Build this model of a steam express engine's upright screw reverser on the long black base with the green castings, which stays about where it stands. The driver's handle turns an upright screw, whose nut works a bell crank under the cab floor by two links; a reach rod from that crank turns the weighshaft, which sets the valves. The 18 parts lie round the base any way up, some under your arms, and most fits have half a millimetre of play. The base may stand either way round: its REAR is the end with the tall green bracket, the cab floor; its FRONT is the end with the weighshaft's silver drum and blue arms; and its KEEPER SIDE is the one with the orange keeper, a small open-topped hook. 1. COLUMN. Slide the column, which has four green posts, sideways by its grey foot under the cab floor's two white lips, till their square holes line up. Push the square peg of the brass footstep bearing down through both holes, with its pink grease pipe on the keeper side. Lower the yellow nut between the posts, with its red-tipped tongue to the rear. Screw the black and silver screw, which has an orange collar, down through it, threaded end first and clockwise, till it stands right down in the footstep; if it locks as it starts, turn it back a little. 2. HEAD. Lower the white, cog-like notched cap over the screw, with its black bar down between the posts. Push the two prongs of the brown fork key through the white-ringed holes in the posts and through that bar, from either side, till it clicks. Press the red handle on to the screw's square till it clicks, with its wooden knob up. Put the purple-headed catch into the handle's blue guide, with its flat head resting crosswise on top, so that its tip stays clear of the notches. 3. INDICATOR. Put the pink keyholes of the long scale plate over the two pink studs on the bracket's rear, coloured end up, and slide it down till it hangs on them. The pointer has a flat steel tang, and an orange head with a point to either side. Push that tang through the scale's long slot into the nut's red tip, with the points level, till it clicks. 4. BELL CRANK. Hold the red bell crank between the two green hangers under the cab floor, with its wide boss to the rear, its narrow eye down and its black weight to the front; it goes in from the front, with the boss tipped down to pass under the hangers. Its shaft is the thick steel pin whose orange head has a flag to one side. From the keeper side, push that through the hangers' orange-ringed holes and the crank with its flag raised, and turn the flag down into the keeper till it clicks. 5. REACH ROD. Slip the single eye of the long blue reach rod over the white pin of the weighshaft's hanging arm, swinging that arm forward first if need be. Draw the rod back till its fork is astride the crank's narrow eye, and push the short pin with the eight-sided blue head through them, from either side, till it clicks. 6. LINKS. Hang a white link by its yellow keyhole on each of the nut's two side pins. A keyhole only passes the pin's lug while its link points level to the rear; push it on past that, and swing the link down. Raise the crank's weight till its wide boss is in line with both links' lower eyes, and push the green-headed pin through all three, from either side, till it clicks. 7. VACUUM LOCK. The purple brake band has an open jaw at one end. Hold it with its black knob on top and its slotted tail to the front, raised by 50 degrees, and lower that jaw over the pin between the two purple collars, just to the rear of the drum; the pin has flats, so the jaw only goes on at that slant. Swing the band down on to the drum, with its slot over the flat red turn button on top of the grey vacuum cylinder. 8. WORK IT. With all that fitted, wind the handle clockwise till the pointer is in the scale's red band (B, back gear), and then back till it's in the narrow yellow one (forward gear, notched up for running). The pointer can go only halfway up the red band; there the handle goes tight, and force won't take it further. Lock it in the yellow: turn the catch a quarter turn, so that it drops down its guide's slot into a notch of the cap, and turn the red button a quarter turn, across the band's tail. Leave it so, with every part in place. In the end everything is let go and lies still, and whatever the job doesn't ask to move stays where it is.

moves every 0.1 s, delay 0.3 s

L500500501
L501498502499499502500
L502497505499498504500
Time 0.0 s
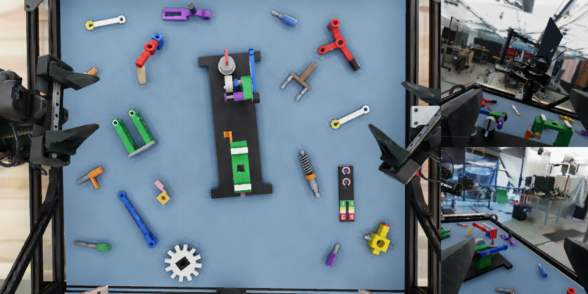C592 R563622263416495555555486582080 L445615262597481517511473404080

L502494507498497506500
L503494510497496508500
L503493511497495510500
L503493514497494511500
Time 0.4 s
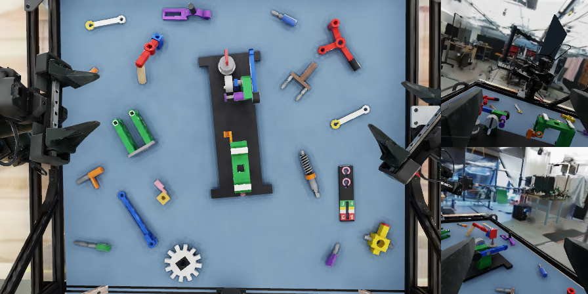C592 R563622263416494555555486582080 L445614263597485519514472405080

L502493515496493513500
L501492516496493514500
L500492517495493515500
L499493517495493517500
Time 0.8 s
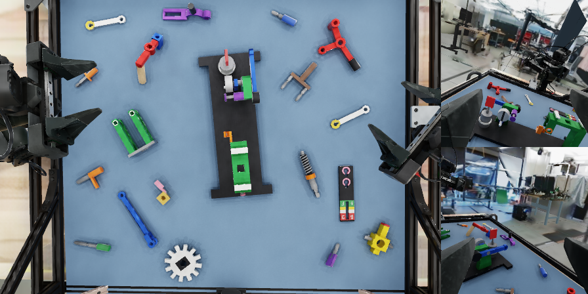C592 R563622263416494555555486582080 L446612267597498525524470407080

L498494516495493518500
L495493516496493518500
L493494515495494519500
L492494515495494519500
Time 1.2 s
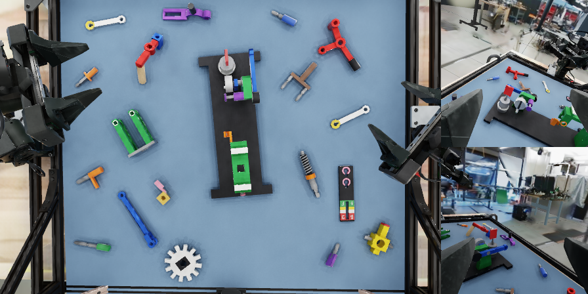C592 R563622263416494555555486582080 L446609275591523535541471413080

L490494513495495519500
L489496512495495519500
L487496510495495519500
L486494508495496518500
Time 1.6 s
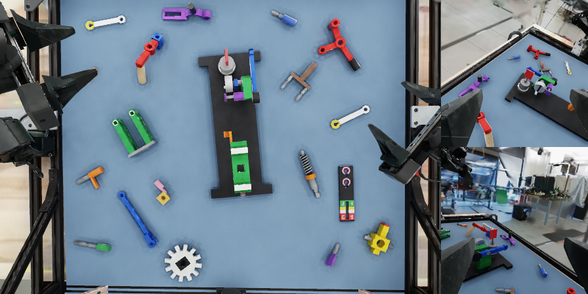C592 R563622263416494555555486582080 L443607281578549539555477420080

L485494508495497518500
L486495506495498517500
L486495505496498516500
L487495504496498514500
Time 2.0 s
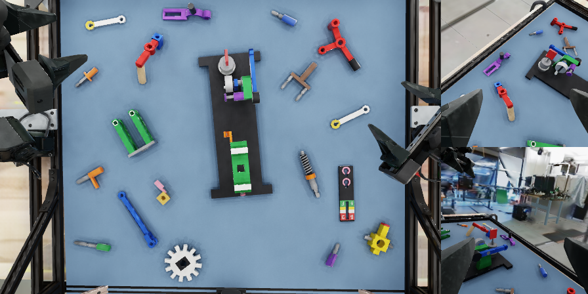C592 R563622263416494555555486582080 L438606285560570539564487425080

L488495503496499512500
L489496503497499510500
L492497502498500508500
L494498501498500506500
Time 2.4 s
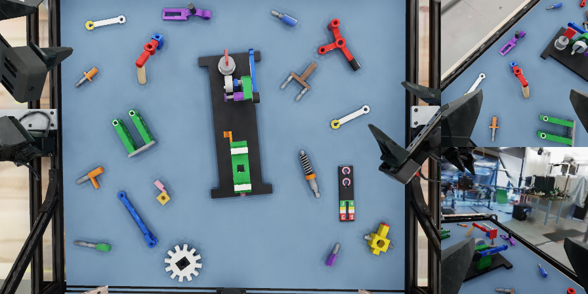C592 R563622263416494555555486582080 L433604287542584535568496427080

L497498500499500504500
hold
hold
hold
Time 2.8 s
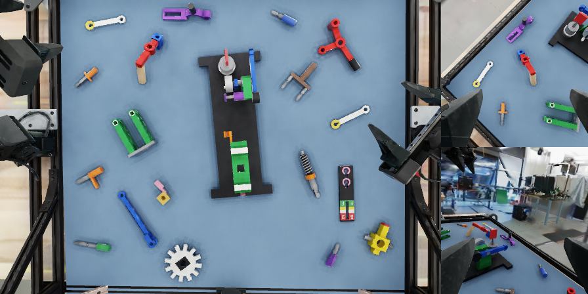C592 R563622263416494555555486582080 L429603287533589532569500427080

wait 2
R499499499
R497495496501497498500
R495489492503494496500
R492485486505490494500
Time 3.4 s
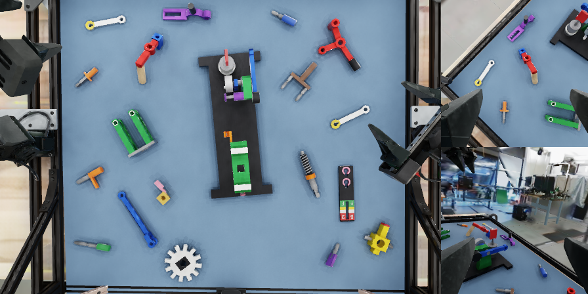C592 R563622263416495555555486582080 L429602287532589532568501427080

R490481481505487493500
R488479477506485490500
R487479473506483488500
R488480469505481487500
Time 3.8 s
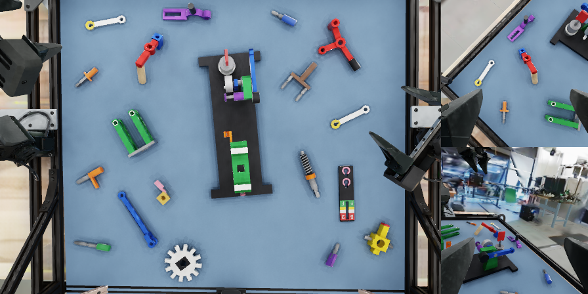C592 R561617259411497546546479586080 L429603287532589532568501427080

R489483465505480484500
R491485462505479482500
R493487460504479480500
R497491460502479478500
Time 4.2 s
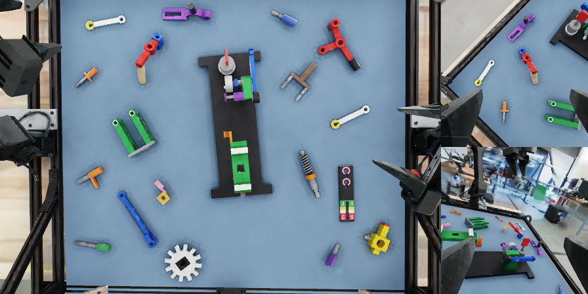C592 R556609247403510523519466592080 L429603287532589532568501427080

R501494460501480477500
R506496461500481476500
R509497463500483475500
R512499466500485475500
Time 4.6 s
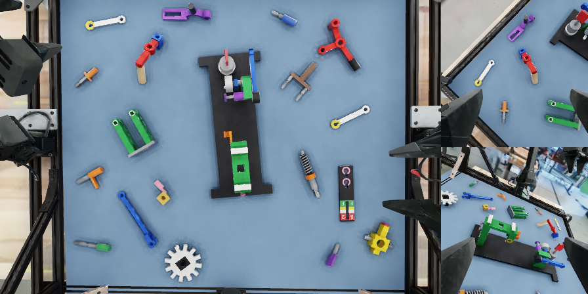C592 R555605233406533500486460591080 L429603287532589532568501427080

R515499468499487475500
R517499472499489476500
R517499475499490477500
R517497479498492480500
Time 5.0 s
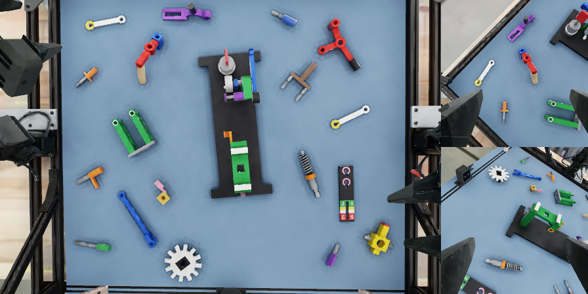C592 R559604217429567478449472581080 L429603287532589532568501427080

R515498482498494483500
R513498487499496486500
R510499490500497489500
R506499494500498494500
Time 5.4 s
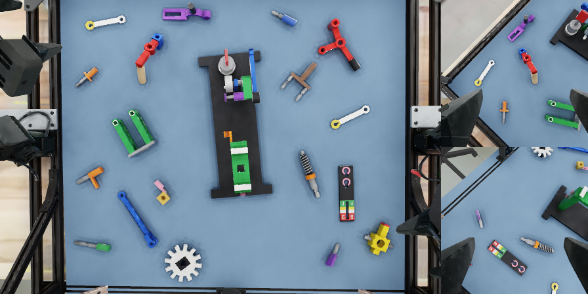C592 R565604208453583471434489574080 L429603287532589532568501427080

R502499498
hold
hold
hold
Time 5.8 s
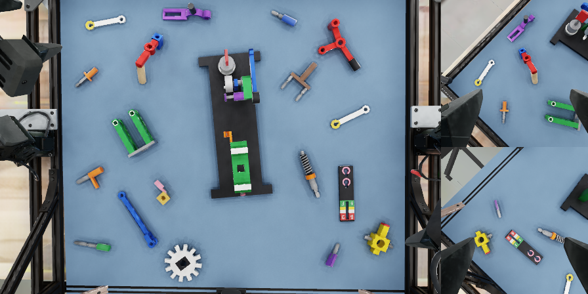C592 R570604204468589469430500572080 L429603287532589532568501427080

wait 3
L502500498500502500500
L509501490499507500500
L517503478498513501500
L523505467498518502500
L526505458498522503500
L525506451498525504500
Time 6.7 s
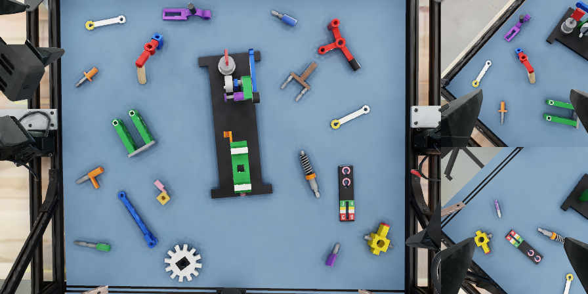C592 R570603204468589469430500572080 L432603284534589529564501423080

L521507446498526504500
L516507446499526504500
L510507449499524504500
L505505455499521504500
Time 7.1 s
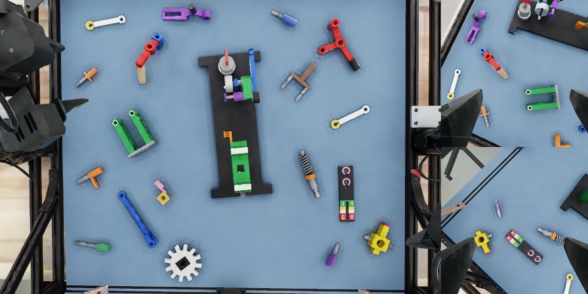C592 R570603204468589469430500572080 L442605267537592516537501407080

L502504465500516503500
L501502479500510502500
L500501491500504501500
hold
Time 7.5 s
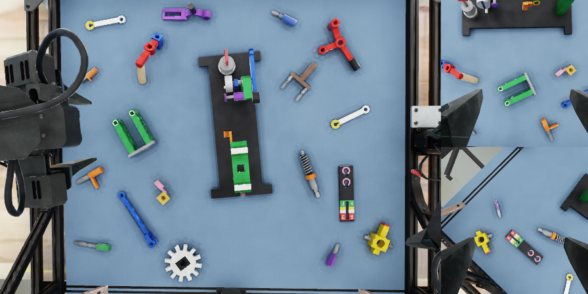C592 R570603204468589469430500572080 L446607248535594503506500400080

hold
hold
hold
R498501502500502499500
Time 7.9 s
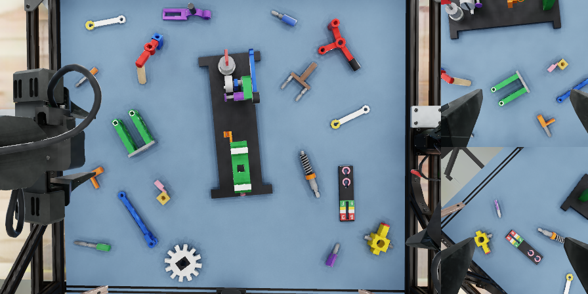C592 R570603204468589469430500572080 L446608244534594501500500400080

R491502511500507499500
R483503522501513498500
R477505532502518497500
R474505541502522497500
R475506549502525497500
R479506554501526496500
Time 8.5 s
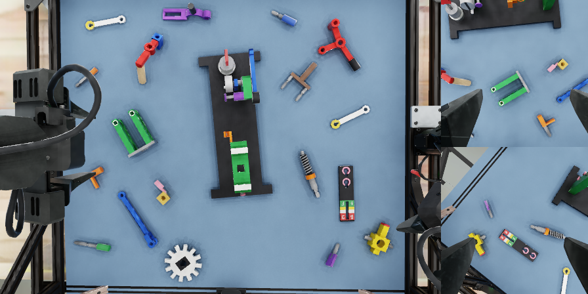C592 R565604210466590474440500580080 L446608244534594501500500400080

R484506554501526496500
R490506551501524496500
R495505544501520497500
R498504535500516497500
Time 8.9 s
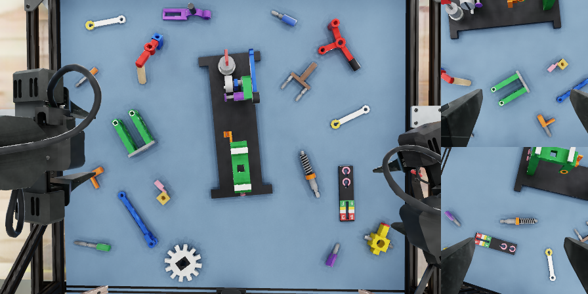C592 R555607229464593488470501596080 L446608244534594501500501400080

R499503521500510498500
R499500509500504500500
R500500502
hold
